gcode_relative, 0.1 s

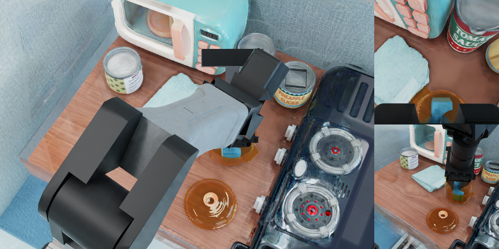R 353 -24 30, 42 23 -88, 47 -88 -1, 13. Camera -15 -140 858, 39 20 -90, 46 -89 0

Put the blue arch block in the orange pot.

G91 G1 X-0.4 Y0.2 Z-0.5 A0.0 B0.0 C0.0 S25.9
